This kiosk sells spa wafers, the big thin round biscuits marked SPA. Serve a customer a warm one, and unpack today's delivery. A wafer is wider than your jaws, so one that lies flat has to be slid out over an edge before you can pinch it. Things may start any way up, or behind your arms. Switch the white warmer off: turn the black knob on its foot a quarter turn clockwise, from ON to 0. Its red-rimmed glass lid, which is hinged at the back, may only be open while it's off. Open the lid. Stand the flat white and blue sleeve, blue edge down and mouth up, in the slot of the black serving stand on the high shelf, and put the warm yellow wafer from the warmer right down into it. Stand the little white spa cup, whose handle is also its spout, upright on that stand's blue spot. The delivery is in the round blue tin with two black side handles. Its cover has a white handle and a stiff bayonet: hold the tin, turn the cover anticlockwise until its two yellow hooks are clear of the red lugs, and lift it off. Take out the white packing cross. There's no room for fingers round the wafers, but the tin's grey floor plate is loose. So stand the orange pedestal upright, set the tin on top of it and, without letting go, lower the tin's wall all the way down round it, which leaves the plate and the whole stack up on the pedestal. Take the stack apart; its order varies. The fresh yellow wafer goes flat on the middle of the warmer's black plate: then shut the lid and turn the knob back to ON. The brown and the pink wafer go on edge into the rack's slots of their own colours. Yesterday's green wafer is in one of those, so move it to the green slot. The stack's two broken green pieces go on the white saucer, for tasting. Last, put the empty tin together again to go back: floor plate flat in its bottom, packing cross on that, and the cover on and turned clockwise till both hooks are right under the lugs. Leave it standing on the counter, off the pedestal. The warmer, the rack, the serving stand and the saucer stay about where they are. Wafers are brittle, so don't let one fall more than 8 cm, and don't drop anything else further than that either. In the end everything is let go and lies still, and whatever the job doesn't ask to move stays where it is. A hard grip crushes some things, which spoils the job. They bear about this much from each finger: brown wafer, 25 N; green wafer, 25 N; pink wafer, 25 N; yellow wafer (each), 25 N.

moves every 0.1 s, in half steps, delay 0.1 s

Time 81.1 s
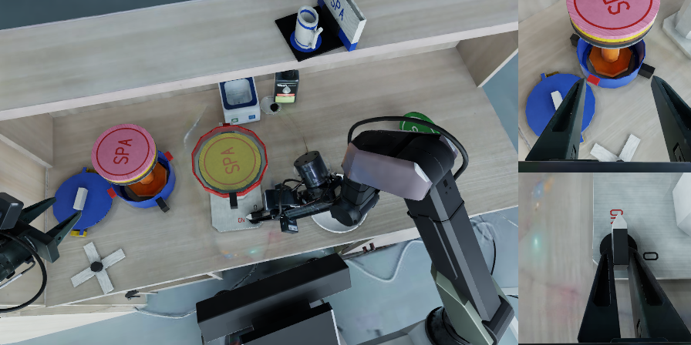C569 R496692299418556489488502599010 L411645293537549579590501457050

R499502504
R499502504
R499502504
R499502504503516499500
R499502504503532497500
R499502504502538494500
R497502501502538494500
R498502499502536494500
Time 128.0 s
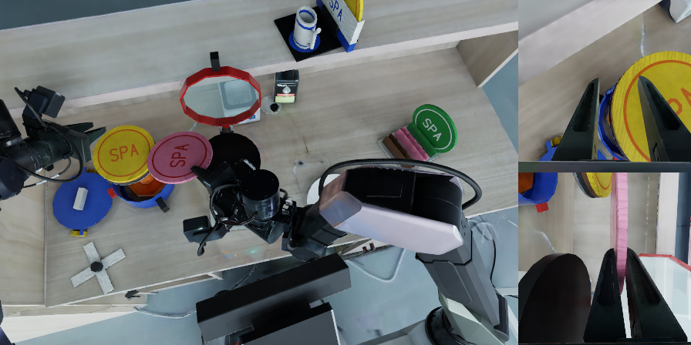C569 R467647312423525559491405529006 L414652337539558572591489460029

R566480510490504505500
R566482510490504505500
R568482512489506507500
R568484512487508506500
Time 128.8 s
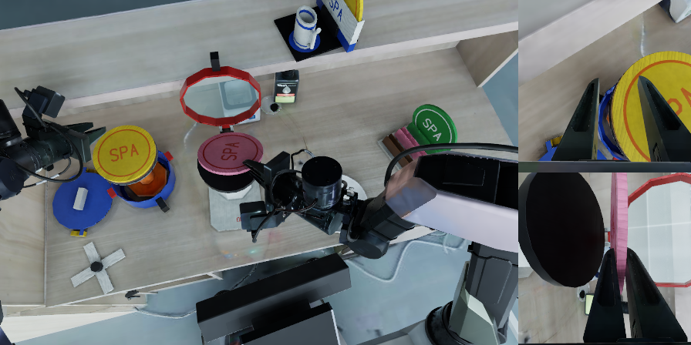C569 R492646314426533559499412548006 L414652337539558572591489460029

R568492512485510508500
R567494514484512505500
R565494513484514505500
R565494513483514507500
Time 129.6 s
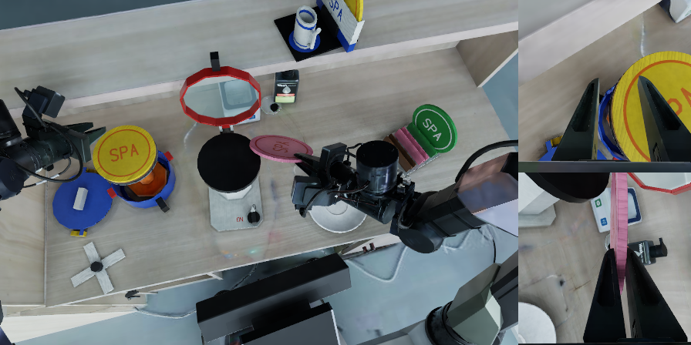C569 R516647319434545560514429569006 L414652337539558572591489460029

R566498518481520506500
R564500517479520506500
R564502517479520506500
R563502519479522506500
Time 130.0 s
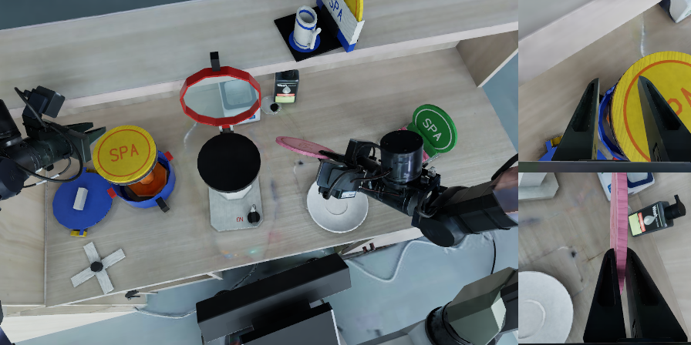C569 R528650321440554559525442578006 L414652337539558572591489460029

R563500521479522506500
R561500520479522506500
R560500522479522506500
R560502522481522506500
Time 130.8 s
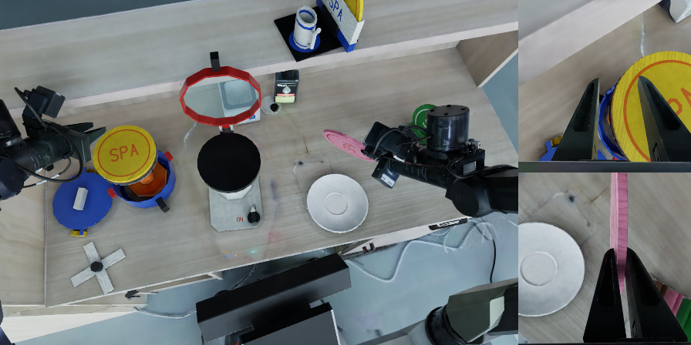C569 R551654327452570554551473581006 L414652337539558572591489460029

R563504521485522506500
R563506521485520506500
R563508521486520504500
R563508521488520504500
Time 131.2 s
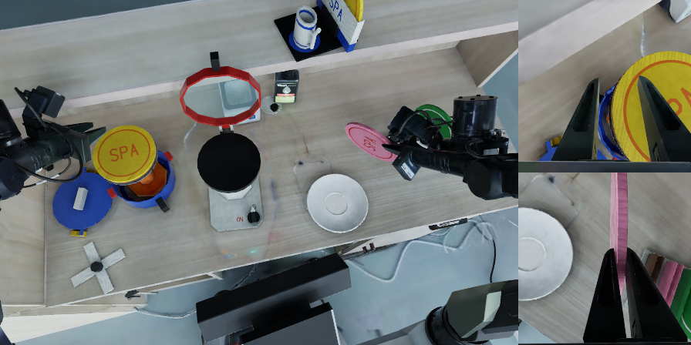C569 R562655330457574552563483576006 L414652337539558572591489460029

R563508521490520505500
R563508521490520505500
R563510521492520504500
R563508521492520504500
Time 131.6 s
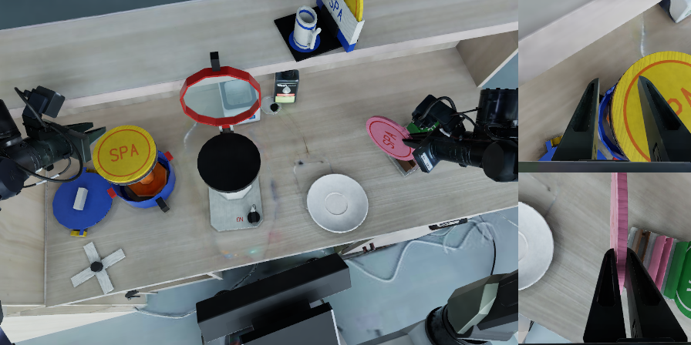C569 R574657334461576552572491569006 L414652337539558572591489460029

R563508521492520504500
R563508521494520504500
R559508520494518504500
R540506511497512503500
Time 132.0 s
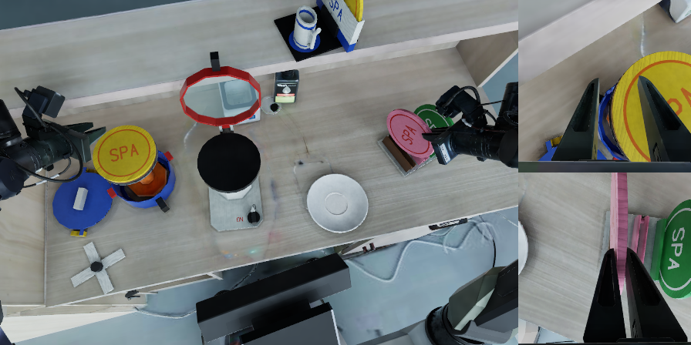C569 R585658337466578553580495559006 L414652337539558572591489460029

R532504511497510503500
R528502510497510503500
R530502512497510503500
R525502508497508503500
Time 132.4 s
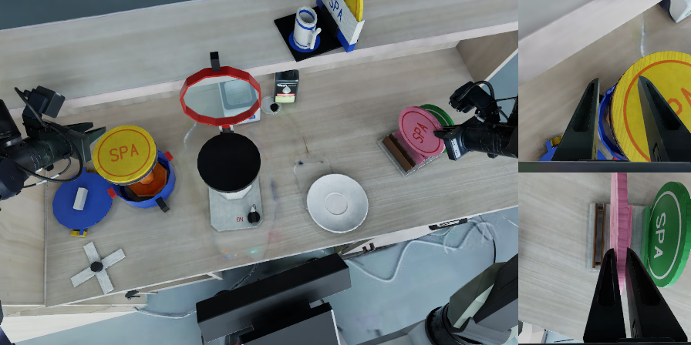C569 R591659339468578553584498554006 L414652337539558572591489460029

R521502507499506502500
R515506505
R511510504499504502500
R509512503
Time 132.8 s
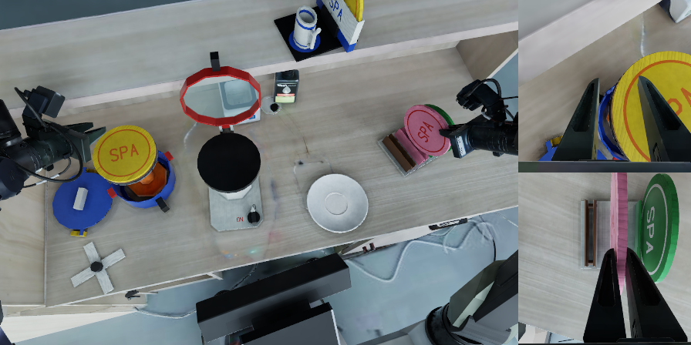C569 R595660340469579553586500551006 L414652337539558572591489460029

R509514503
R508510503
R504504499
hold
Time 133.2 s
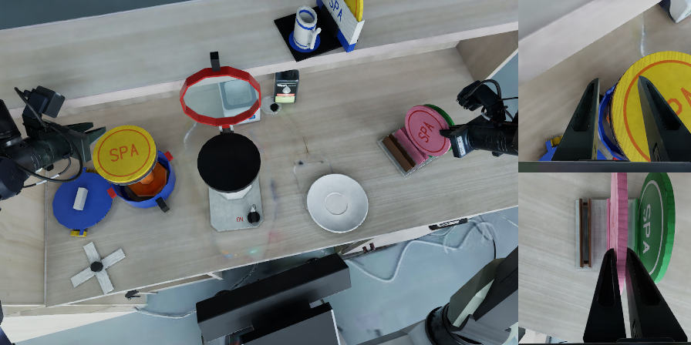C569 R596662341469579553587501550006 L414652337539558572591489460029

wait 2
R502494501 L509516492502502501500
R502488501500502500500 L517530487503504503500
R502490501 L518538485499504504504
R503492505 L512534489499504502500
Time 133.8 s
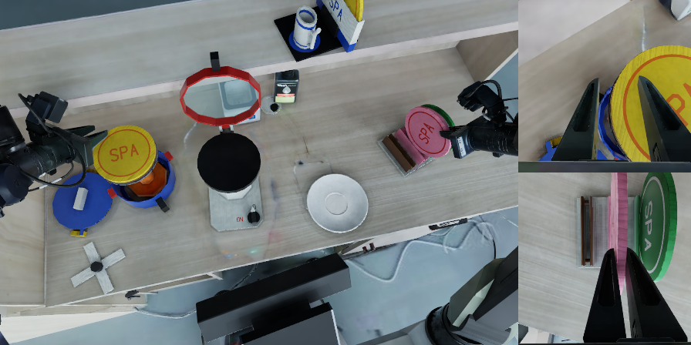C569 R596662341469579552587502549006 L415654336539557572591490459029

R501494504 L508516496
R501494503 L505508497
R501494503 L521502488
R501494503 L535500476
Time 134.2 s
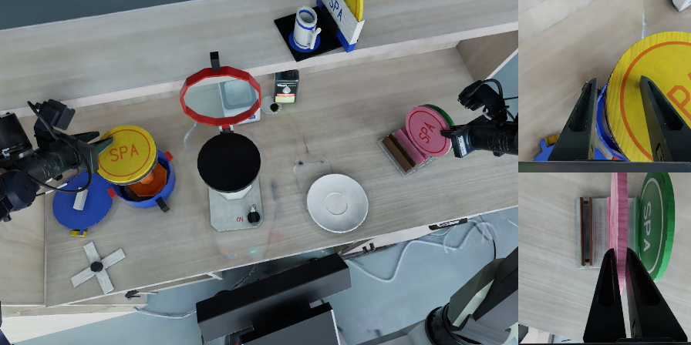C569 R596662341469579553587502549006 L416657335539558572590491458032

L549502466
L550502464
L533502477
L518504491
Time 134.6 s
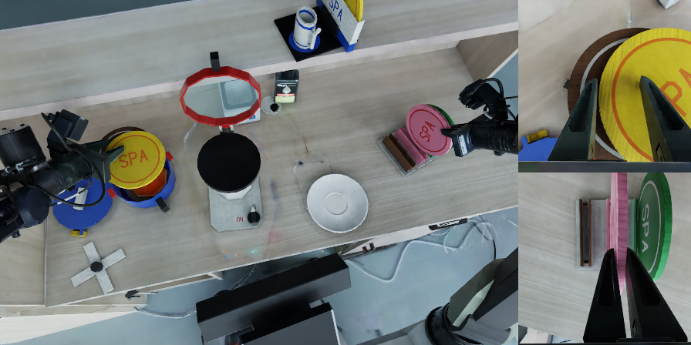C569 R596661341469579553587501549006 L423657329539557572590492458032

L493488508
L482472517499498497500
L484474516
L477486518
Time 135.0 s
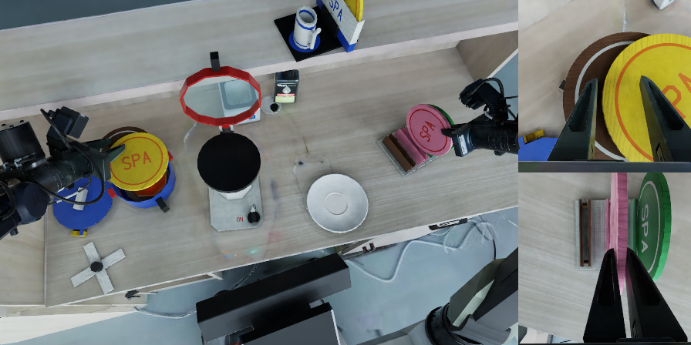C569 R596661341469579553587501549006 L423655330540558571590491457032

L475496519499498497500
L472500520
L484500511
L489498509498498499500
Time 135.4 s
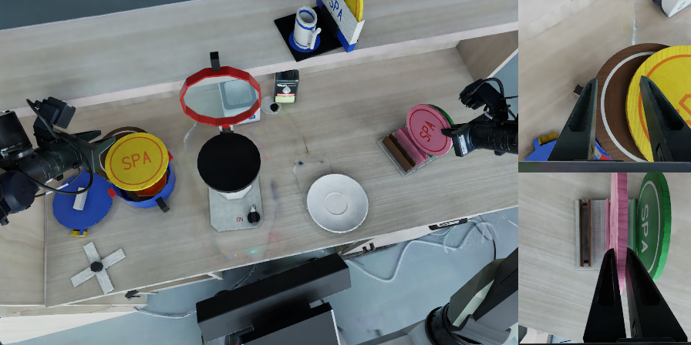C569 R596661341469579553587501549006 L418653333539557572590490459032

L489498509
L485498512
L486500510
L488500511499500497500
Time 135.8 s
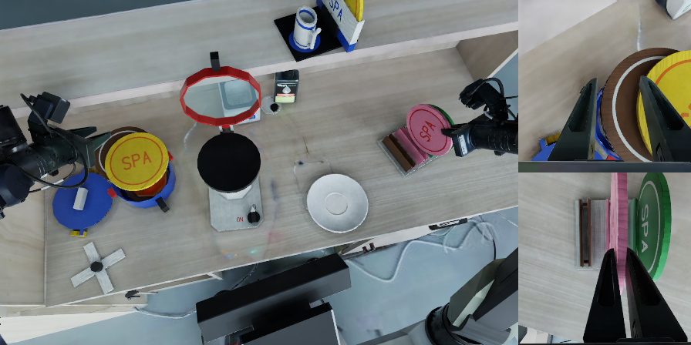C569 R596661341469579553587501549006 L416653335539558572591489459032

L489500509
L489500507
L495502503
hold
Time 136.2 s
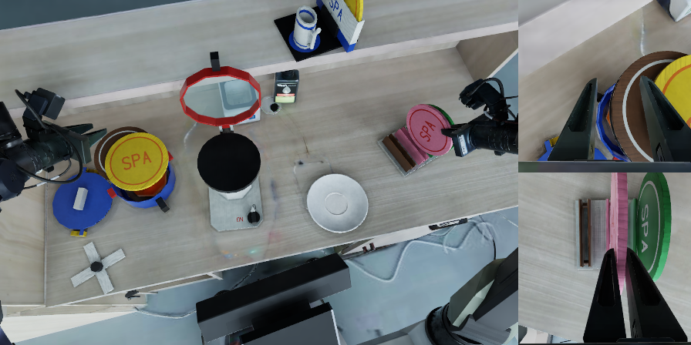C569 R596661341469579553587501549006 L414652337540558571591488460032

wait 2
R500502500
hold
R500510500
R500516500
R498520499
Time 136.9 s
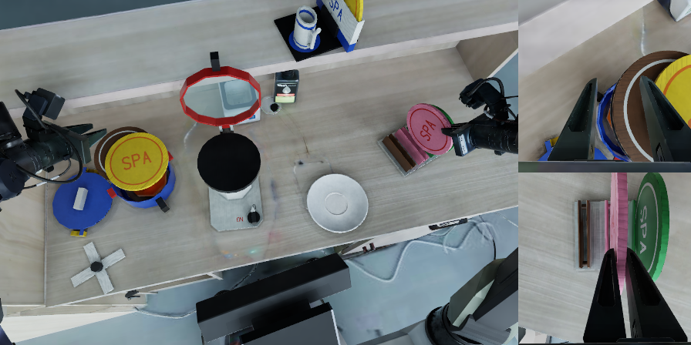C569 R596661342469578554587500549006 L414653337540558571591488459032

R497522497
R499522497
R499522497
R499524496
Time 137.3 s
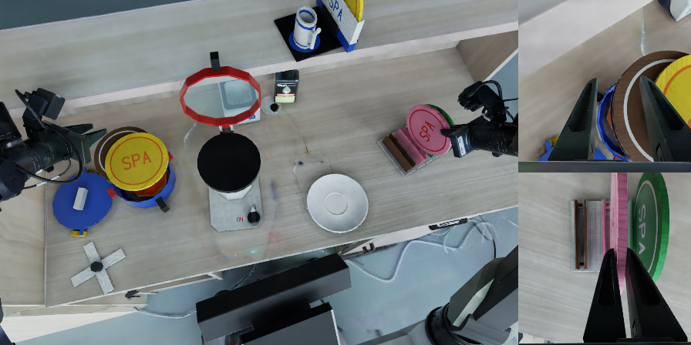C569 R597663342470578555587499549006 L414653337540558571591488459032

R500500500500500500500
R500500500
hold
R498504499
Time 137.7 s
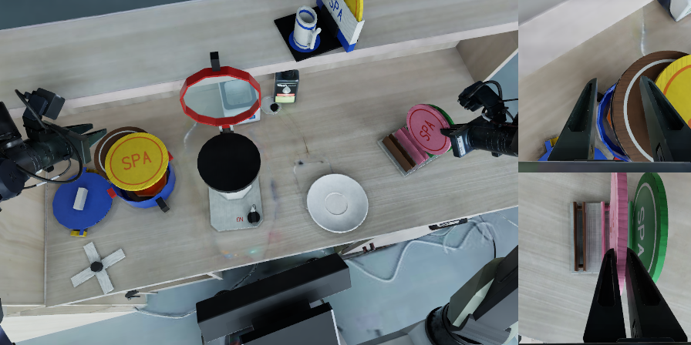C569 R597663342470577556587499549006 L414653337540558571591488459032

hold
R499488496
R498470493496500501500
R497480497
R498492506
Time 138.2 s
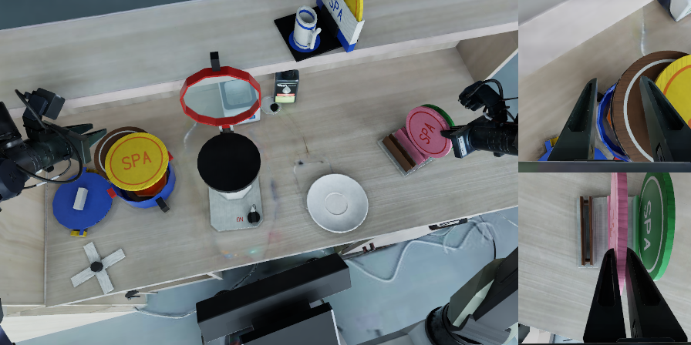C569 R596661341469579553587502549006 L414653337540558571591488459032

R499508502
R500508500
R499506497
hold
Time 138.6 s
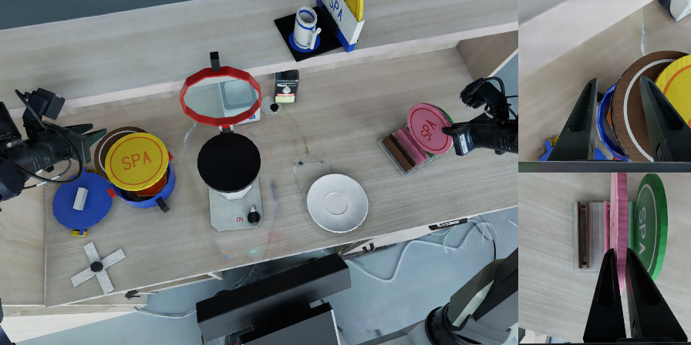C569 R596660342469578554587500549006 L414653337540558571591488459032

hold
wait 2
R496502499
R494504498
R496508499
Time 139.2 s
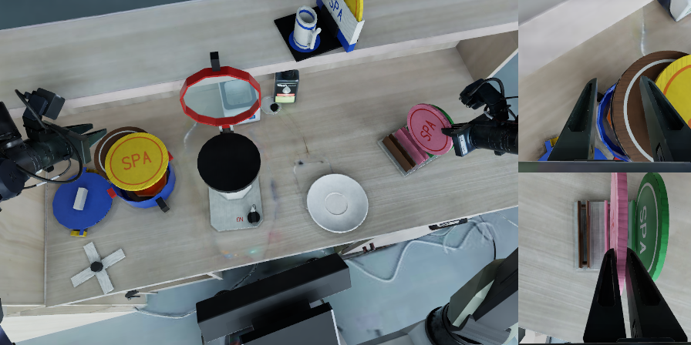C569 R596661342469578554587500549006 L414653337540558571591488459032

R498512499
R498516499
R499518497
R498518499
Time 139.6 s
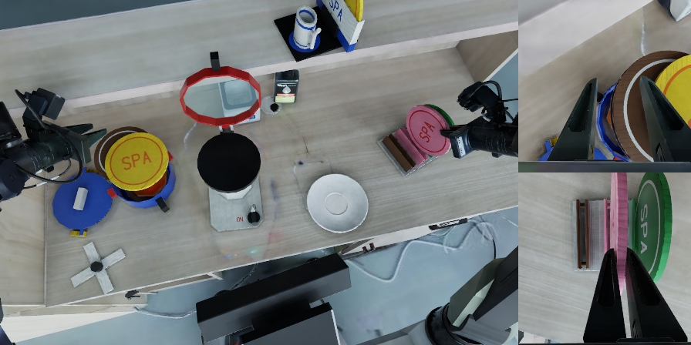C569 R596663342470578555587500549006 L414653337540558571591488459032

R498518499
R498518499
R500518500
R500518500
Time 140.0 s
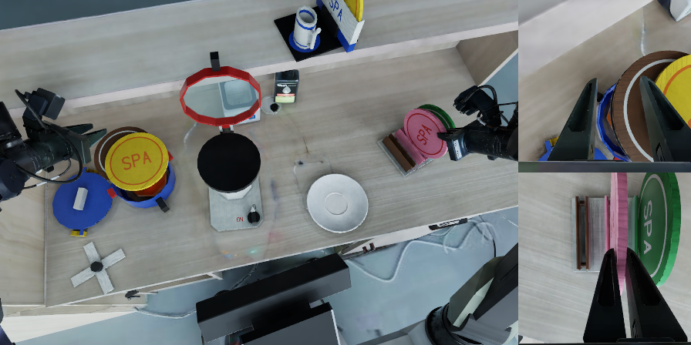C569 R596666341469578554587500549006 L414653337540558571591488459032

R500518500
R500518500
R502518501
R502516501
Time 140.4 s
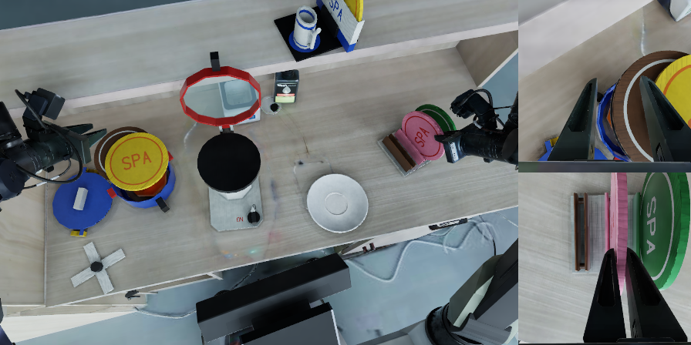C569 R596669341469578554587500549006 L414653337540558571591488459032

R502516501
R502512501
R503510499
R503508497
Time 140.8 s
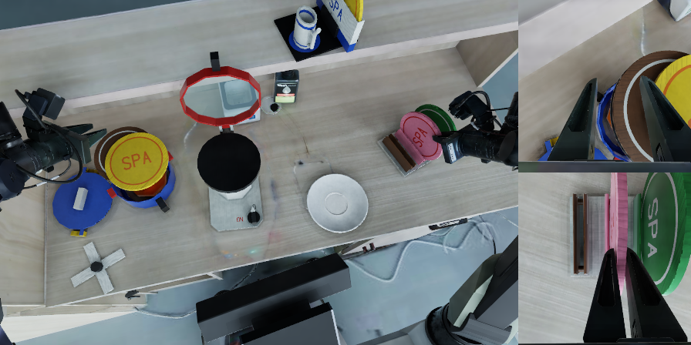C569 R596670342468577555587500550006 L414653337540558571591488459032

R503508497
R503508497
R503508497
R503506497
R500500500500500500500
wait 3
R501502498500500500517
R500500500500500500517
R496498501499498502510
